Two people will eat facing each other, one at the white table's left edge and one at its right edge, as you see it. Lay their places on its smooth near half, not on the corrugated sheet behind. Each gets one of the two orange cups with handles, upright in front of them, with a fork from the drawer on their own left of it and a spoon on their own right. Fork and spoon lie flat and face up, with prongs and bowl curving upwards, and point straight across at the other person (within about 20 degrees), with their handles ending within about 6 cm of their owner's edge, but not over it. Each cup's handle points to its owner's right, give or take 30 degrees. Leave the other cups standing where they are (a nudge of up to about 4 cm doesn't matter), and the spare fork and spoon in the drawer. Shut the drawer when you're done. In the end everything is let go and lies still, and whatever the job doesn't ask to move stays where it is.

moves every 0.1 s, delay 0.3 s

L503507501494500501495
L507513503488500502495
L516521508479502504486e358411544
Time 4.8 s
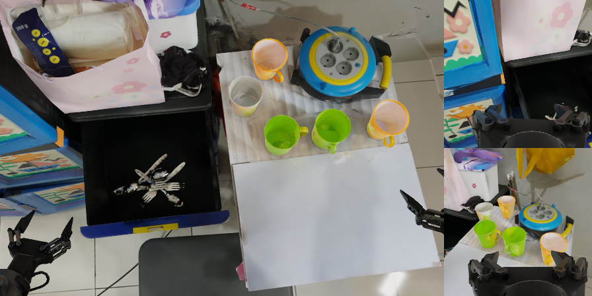C575 R596716294460556572587499549090e606683150 L405753280513561578598502482089e413711136

L522535505469503505488e331382599
L530548502460504507481e347388659
L535556501454504508487e383401706
L544559502452505510481e428406739
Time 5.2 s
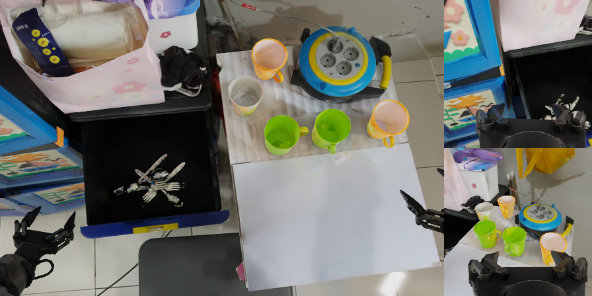C575 R596716294460556572587499549090e606683150 L407757284511575566599501483076e385695152

L552560503451506511487e477414757
L557554502458505512485e520431737
L557545505467504513491e552452703
L558534508478504510489e565474653
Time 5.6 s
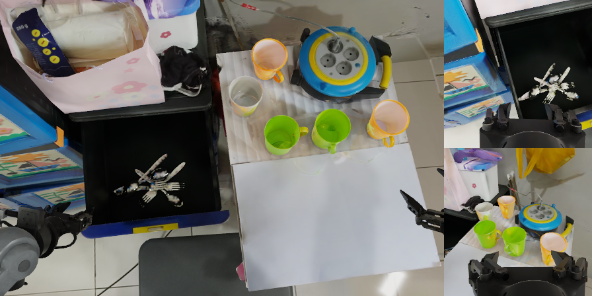C575 R596716294460556572587499549090e606683150 L418769286511592537598496480057e358671193

L553524511487503506493e561493600
L532513508495502502494
L516507506498501501500
L507504501
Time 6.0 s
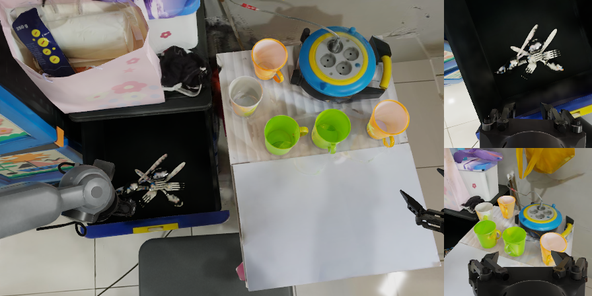C575 R596716294460556572587499549090e606683150 L443784288500600499597500476040e372655257

L502501501e506497506
Le503496502
hold
hold
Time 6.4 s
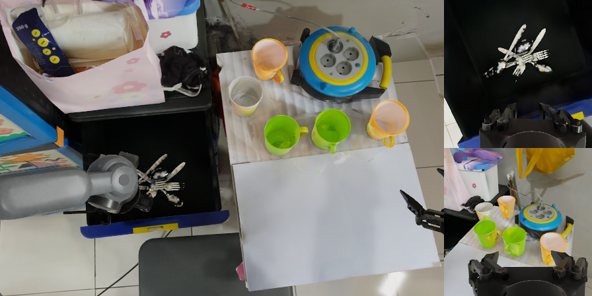C575 R596716294460556572587499549090e606683150 L447786289499600497597500475038e380656267

hold
L500506506501502499500
L500511511503505497500
L497523522506510495500
L495533530508514494500e505511506
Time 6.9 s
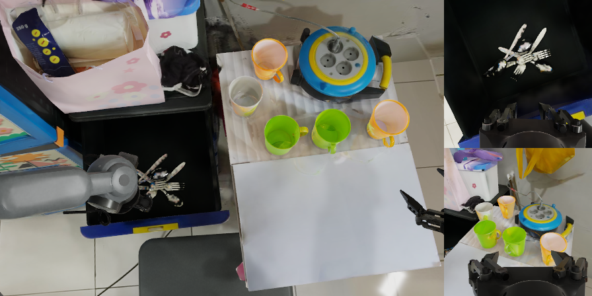C575 R596716294460556572587499549090e606683150 L447787289500600498597500474038e380656267

L492540536510516494500e509513511
L492543541511518494500
L491544540512517495500
L491542540513516495500
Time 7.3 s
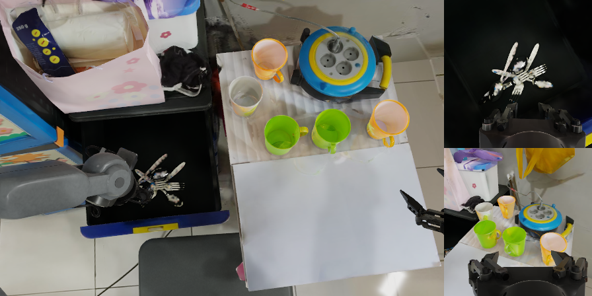C575 R596716294460556572587499549090e606683150 L448798302511599510589495454038e382661269

L492536532510513496500
L491530527509510498500
L494520519506507499500
L495514510503504500500
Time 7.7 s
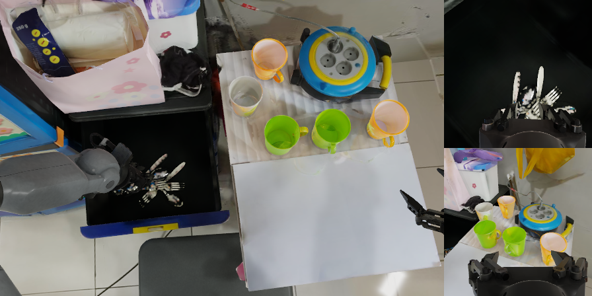C575 R596716294460556572587499549090e606683150 L447812316523595522576497435038e385669272

L498507505
L499503500e505499504
L500501498e504497504
hold
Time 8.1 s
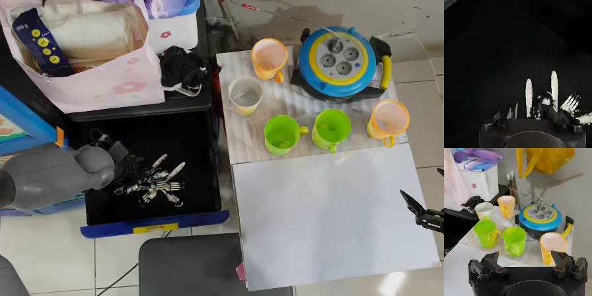C575 R596716294460556572587499549090e606683150 L445819324527592527570501428038e388675274

hold
hold
hold
L503506503500500500495
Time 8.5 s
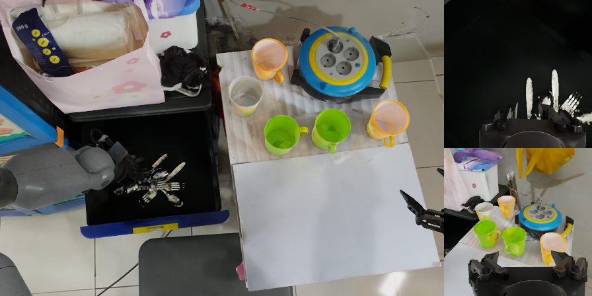C575 R596716294460556572587499549090e606683150 L445820323527593527569501428038e390675275

L506511505500500500495
L511521509500500500488
L514529512500499500491
L512528511500499500494e526522513
L507523508e524516511
L501516506
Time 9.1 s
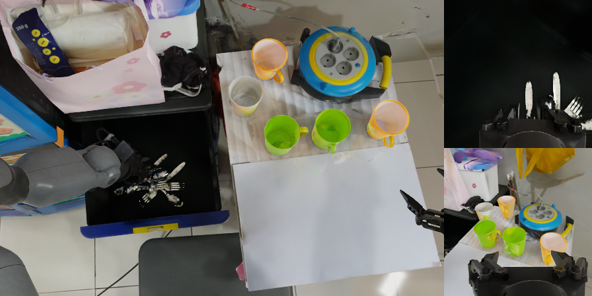C575 R596716294460556572587499549090e606683150 L449825326527593527569501428028e394679278

L499512503
L499506501500500500474
L500500500500500500475
L500500500500500500485
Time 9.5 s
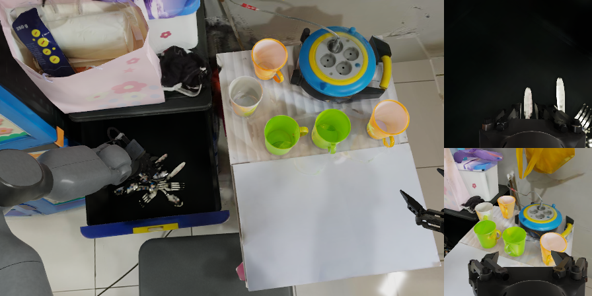C575 R596716294460556572587499549090e606683150 L452833329527592527570501428025e401685281

L500499500500500500487
L499500501500500500487
L499500501500500500487
L497491499
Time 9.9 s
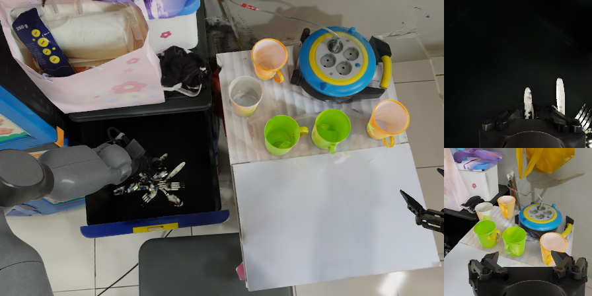C575 R596716294460556572587499549090e606683150 L452833329527592527570501428013e402685281

L496482497
Re502478497 L494464495
Re503472497 L494450492
R501504498 L498442491501503500490e480449491
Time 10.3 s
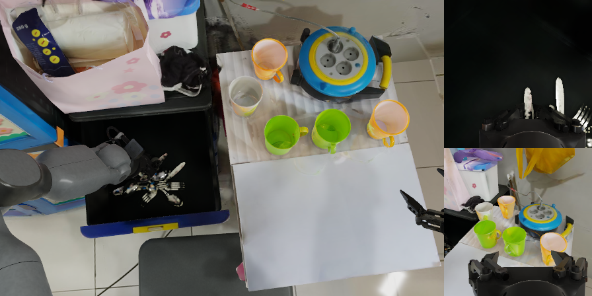C575 R596716294460556572587499549090e606681149 L451830329527592527570501428013e399681280

L502442490501505499490
Re502477499 L507439490501508499490
Re502472499 L510436491501511499490
R501502498 L513433491502512499490
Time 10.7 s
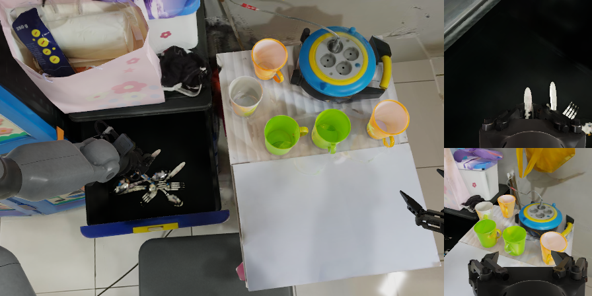C575 R596717294460557572587499549090e606677149 L450811327527592527568502427013e392666278

L511433491503512499490e482458472
R500498501 L517434488504518498490e483463470
Re501478500 L523434488506523497490
Re501477500 L530443487510531497490
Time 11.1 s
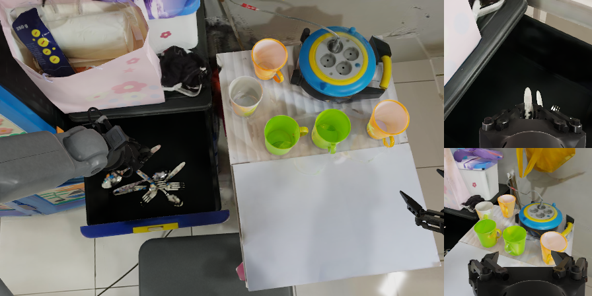C575 R596717294460557572587499549090e607671149 L453785323532591525556503417013e387646271

R500503498 L533453484513537496490
L534468481515537494490e495492489
L534476483517537493490e493501493
Re501486501 L534480482518535492490
